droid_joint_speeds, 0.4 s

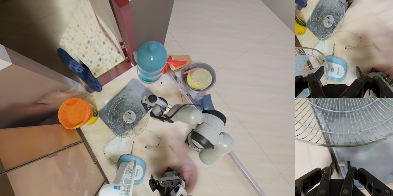R joints -14 31 9 -121 -10 151 -63, 569 -263 21, 0 0 -100, 92 -40 0, 38. L joints -41 -77 6 -162 18 99 20, 241 143 387, 32 1 -95, -81 -51 -28, 87. Camera 528 -131 1191, 10 -14 -99, -81 -59 0

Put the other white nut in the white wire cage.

[0.00, 0.01, 0.00, 0.00, 0.00, 0.00, 0.01, 0.60, 0.00, 0.00, 0.00, 0.00, 0.00, 0.00, 0.00, 0.01]
